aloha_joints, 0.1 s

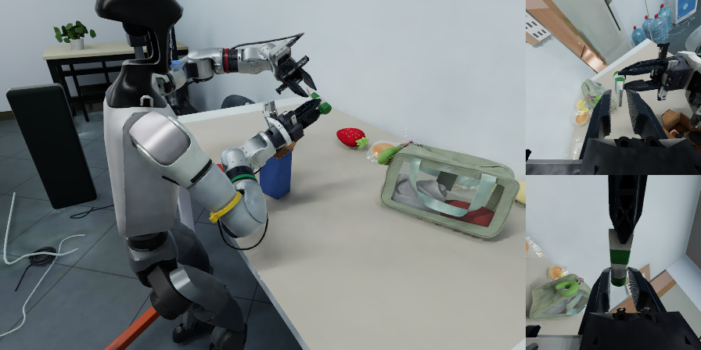R joints -43 -27 55 -30 -52 72 -14, 354 -79 263, 89 0 46, -44 -30 84, 24. L joints -103 50 -84 31 -68 -19 -54, 361 -33 288, 7 -95 -32, -83 12 -55, 20. Camera -60 -638 483, 38 77 -50, 90 -45 0
[-1.806, 0.878, -1.466, 0.535, -1.191, -0.328, -0.937, 0.24, -0.748, -0.479, 0.954, -0.528, -0.916, 1.248, -0.245, 0.29]

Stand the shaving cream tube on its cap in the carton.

[-1.802, 0.878, -1.470, 0.536, -1.182, -0.335, -0.937, 0.16, -0.747, -0.479, 0.954, -0.528, -0.916, 1.248, -0.245, 0.26]
